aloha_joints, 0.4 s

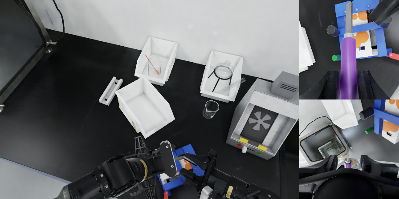R joints 5 101 -57 -90 -61 -3, 353 -70 179, 29 90 -31, -54 -12 -83, 40. L joints -43 97 -86 6 57 16, 320 22 196, 41 -24 -88, -83 -50 -25, 17. Camera 171 -8 790, 51 16 -84, 30 -95 1
[-0.756, 1.696, -1.501, 0.098, 1.003, 0.279, 0.17, 0.096, 1.759, -1.000, -1.574, -1.059, -0.056, 0.41]

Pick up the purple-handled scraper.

[-0.756, 1.696, -1.501, 0.098, 1.003, 0.279, 0.00, 0.146, 1.802, -1.036, -1.526, -0.997, -0.080, 0.41]
